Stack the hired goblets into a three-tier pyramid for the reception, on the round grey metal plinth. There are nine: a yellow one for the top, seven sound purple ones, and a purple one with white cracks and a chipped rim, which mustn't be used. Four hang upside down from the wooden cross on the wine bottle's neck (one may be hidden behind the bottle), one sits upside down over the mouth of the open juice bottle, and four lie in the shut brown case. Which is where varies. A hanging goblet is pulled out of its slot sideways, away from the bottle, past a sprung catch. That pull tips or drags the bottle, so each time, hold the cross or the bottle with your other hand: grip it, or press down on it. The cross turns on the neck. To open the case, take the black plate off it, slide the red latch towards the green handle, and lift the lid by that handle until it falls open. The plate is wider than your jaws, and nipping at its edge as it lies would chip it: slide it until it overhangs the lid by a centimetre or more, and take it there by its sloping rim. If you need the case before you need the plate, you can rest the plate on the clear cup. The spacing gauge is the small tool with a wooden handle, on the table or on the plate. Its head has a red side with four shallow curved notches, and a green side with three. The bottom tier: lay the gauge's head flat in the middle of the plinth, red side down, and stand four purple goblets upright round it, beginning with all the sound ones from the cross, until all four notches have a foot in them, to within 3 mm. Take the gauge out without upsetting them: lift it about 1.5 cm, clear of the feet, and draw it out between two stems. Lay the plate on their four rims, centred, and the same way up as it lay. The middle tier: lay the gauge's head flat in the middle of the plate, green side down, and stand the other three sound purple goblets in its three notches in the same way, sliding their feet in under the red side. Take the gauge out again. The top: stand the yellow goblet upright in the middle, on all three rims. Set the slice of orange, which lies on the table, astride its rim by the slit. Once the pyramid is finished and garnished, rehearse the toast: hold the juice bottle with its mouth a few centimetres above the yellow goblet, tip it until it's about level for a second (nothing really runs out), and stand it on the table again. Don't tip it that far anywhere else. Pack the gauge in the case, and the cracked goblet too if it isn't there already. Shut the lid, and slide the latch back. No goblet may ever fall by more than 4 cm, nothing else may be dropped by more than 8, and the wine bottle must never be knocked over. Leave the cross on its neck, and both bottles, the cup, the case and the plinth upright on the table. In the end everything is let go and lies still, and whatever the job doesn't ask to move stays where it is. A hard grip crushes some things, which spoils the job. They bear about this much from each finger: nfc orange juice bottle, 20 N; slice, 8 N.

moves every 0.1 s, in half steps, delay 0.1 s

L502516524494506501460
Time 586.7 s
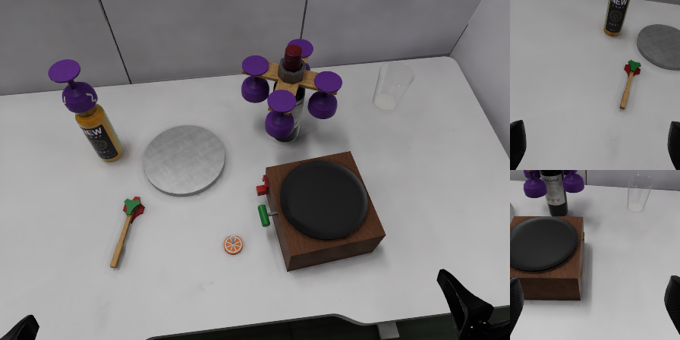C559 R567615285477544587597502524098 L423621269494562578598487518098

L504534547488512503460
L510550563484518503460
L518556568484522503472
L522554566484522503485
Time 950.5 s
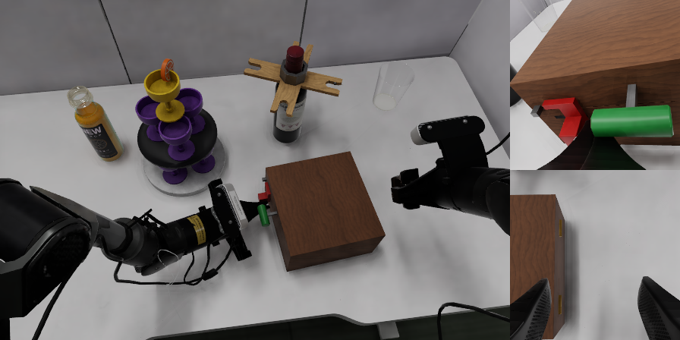C559 R562632324489582556598500519059 L505664328578539548538531413000

L492504525
L489502529
L487502531
L490502523
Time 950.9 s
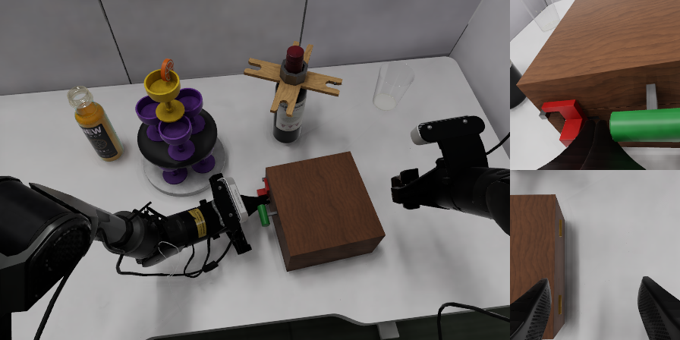C559 R562632324489582556598500519059 L505664331578540548537531413000

L491502515
L493502509
L493504507
L492502499
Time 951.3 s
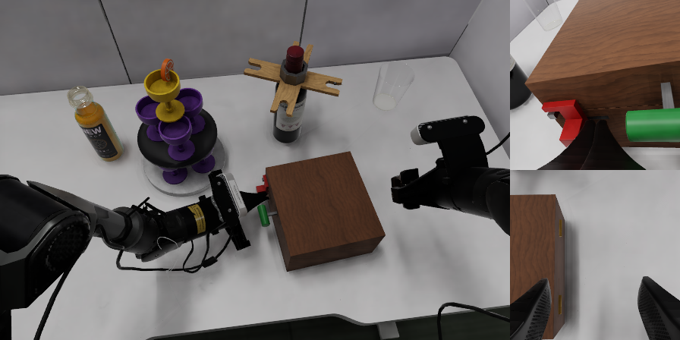C559 R562632324489582556598500519059 L505664332579540547537531412000

L493500491
L493500491
L489498487
L487494485
L489490485
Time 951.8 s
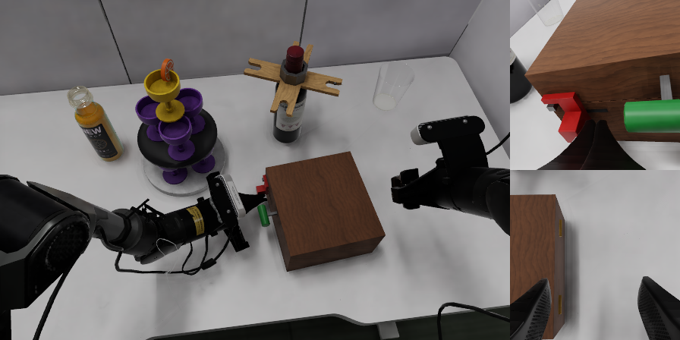C559 R562632324489582556598500519059 L504665331578541548538530413000

L489488487
L487486489
L485484489
L487486489
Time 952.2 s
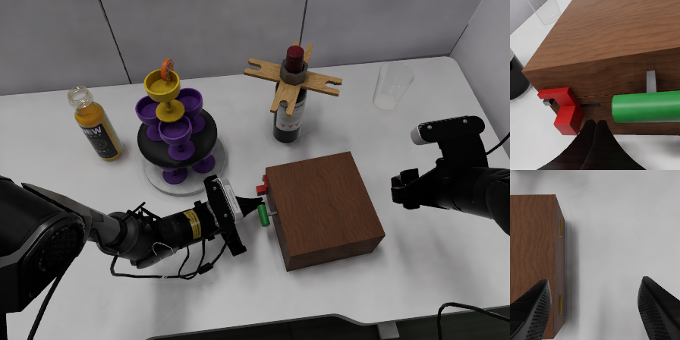C559 R562632324489582556598500519059 L502664330577542548538530412000

L491488491
L495490491
L497492494
L497492494
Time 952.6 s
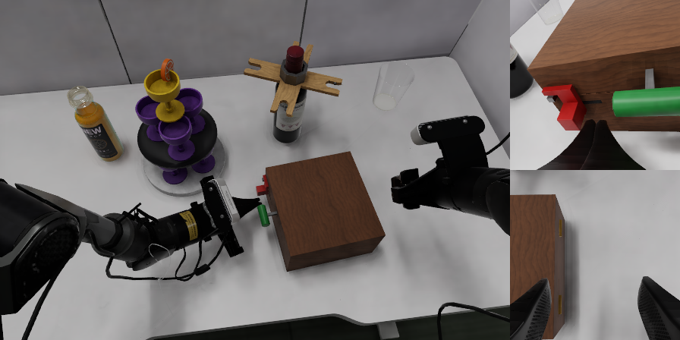C559 R562632324489582556598500519059 L501664329577541548539530413000

L497492494
L497492494
L498494496
L500496498
hold
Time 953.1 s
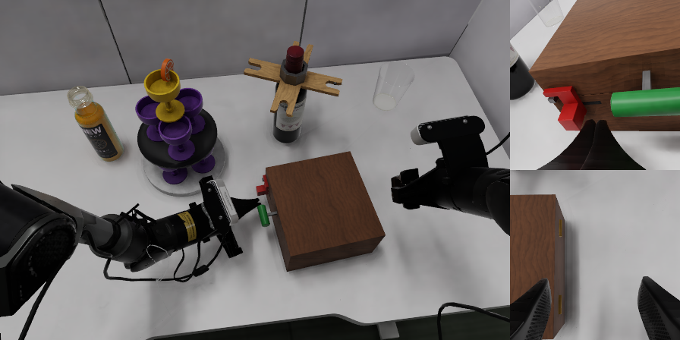C559 R562632324489582556598500519059 L501663329577541548538530413000

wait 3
L483492484
L468484471
L454472478500492500540
L449464491500488500540
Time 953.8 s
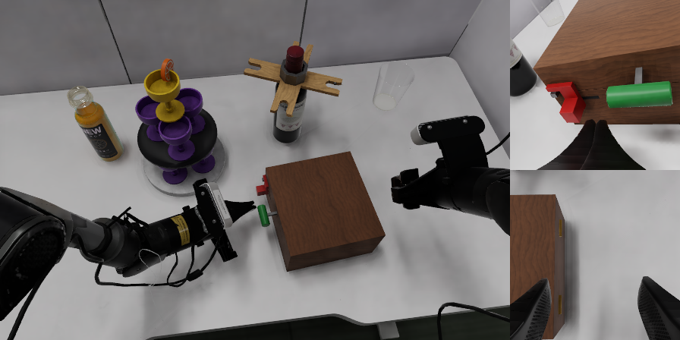C559 R562632324489582556598500519059 L498661326577541549539530413006

L435448506502478498540
L420436515502470498528
L402432513500462498515
L391430510496456498505
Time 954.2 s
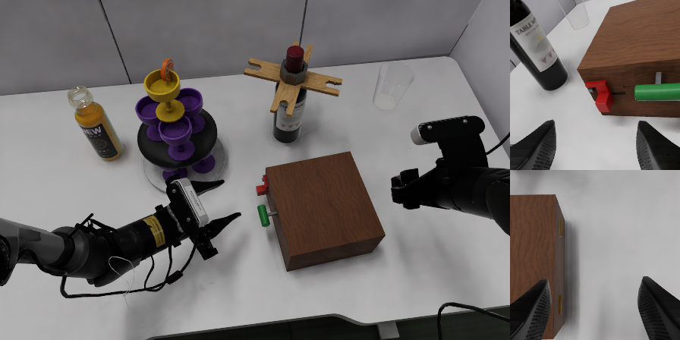C559 R562632324489582556598500519059 L487650326572538559549533419057

L384436499496454496500
L378440491495452493500
L397456485495458491500
L419470485495468493500
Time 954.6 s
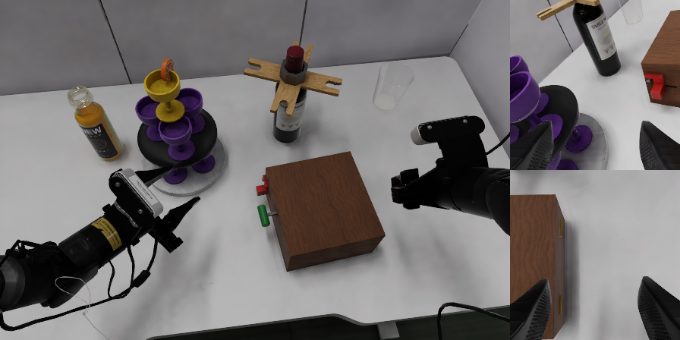C559 R562632324489582556598500519059 L469638326556536575567533434060

L439482486495476493500
L453490490496480496500
L467496493496486496500
L472498493496488498500
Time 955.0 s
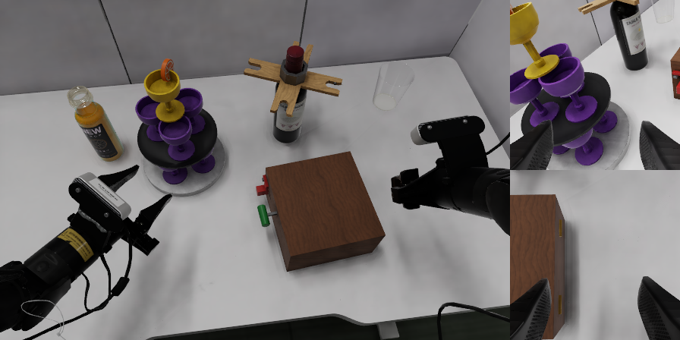C559 R562632324489582556598500519059 L460633323547534581576531443060

L474500494496488498500
L477500492494490497500
L478502494494490497500
L478502494494490497500
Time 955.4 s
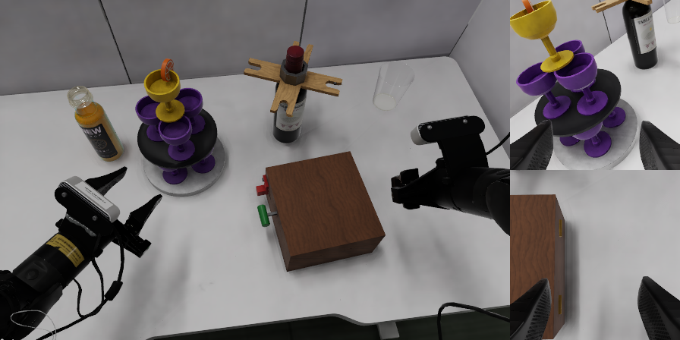C559 R562632324489582556598500519059 L456632322544533584579530447060

L480502494496490498500
L480502496496490498500
L486504499496494498500
L490506499496496500500
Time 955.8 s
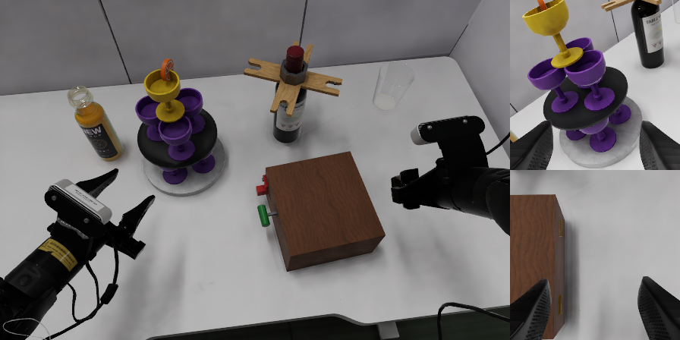C559 R562632324489582556598500519059 L454631321541533585582529450060

L494508499
L498508500
L498508500
L498508500
L498506500
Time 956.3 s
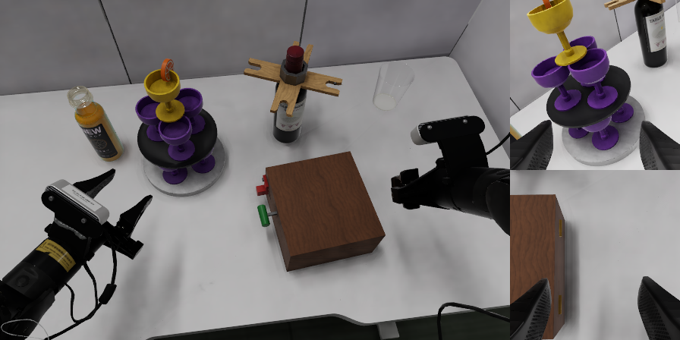C559 R562632324489582556598500519059 L453631321540533586582529451060

L500504500
hold
hold
hold
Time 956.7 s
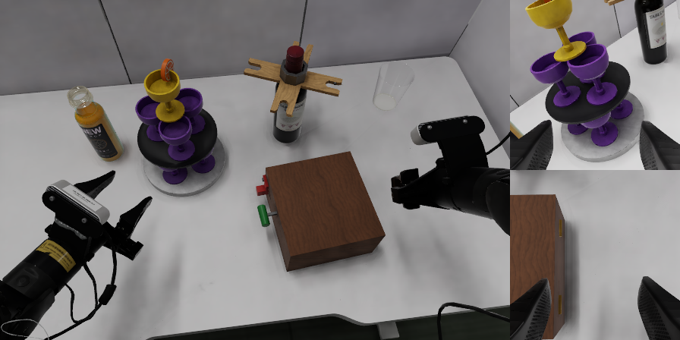C559 R562632324489582556598500519059 L453632321539534585582528451060

hold
hold
hold
hold
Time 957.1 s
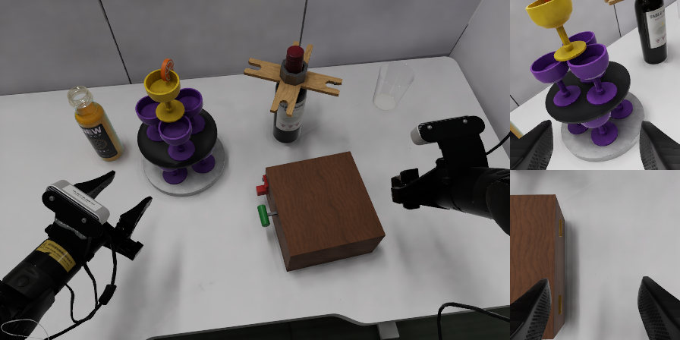C559 R562632324489582556598500519059 L453632321539534585582528451060

hold
hold
hold
hold
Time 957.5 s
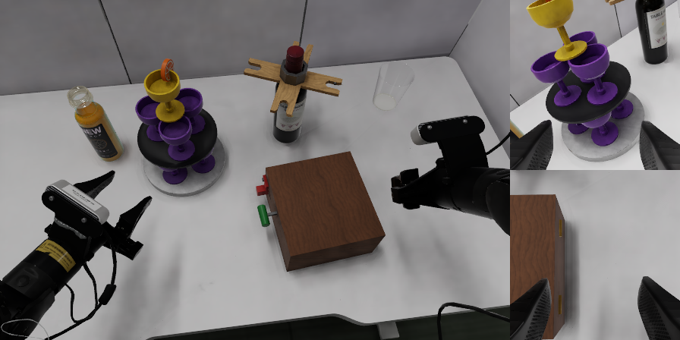C559 R562632324489582556598500519059 L453632321539534585582528451060

hold
hold
hold
hold
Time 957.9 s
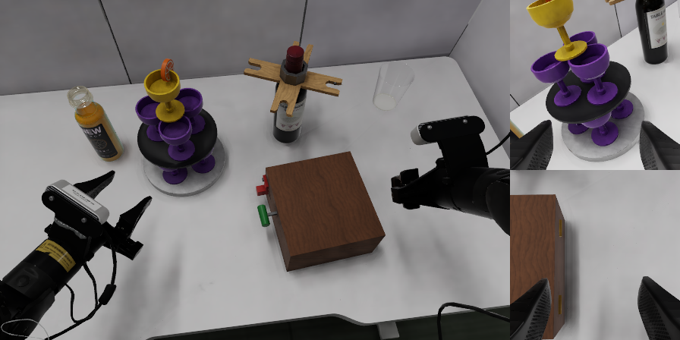C559 R562632324489582556598500519059 L453632321539534585582528451060

done
